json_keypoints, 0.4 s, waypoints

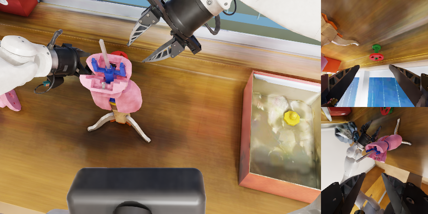R 389 26 391, -20 75 -63, -34 -65 -68, 45. L 556 187 138, 52 -53 -67, 69 72 -3, 81. Camera 0 -25 854, 49 2 -87, 2 -100 -1
{"right": {"points": [413.3, -64.0, 466.6, 399.9, 47.7, 413.5, 377.7, 4.9, 369.4]}, "left": {"points": [493.4, 250.8, 218.5, 590.9, 223.9, 136.3, 520.5, 150.9, 139.3]}}

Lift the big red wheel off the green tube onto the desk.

{"right": {"points": [413.4, -63.8, 466.8, 400.0, 48.1, 413.9, 377.6, 4.8, 369.4]}, "left": {"points": [535.7, 214.0, 182.7, 631.7, 193.2, 96.9, 561.6, 118.6, 97.5]}}
